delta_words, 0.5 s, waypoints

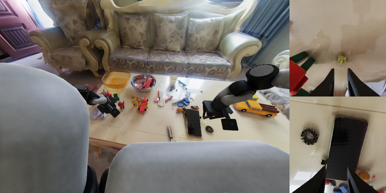R 323 410 252, -1 100 0, -100 -1 5, 29. L -207 498 353, 16 98 15, -67 22 -71, 18. Base. Camera 538, 0 72 70, 100 0 0

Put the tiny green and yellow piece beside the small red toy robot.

R right 0 tipaway 0 open 1 L right 8 up 66 near 42 tipaway 0 close 1 B500500500
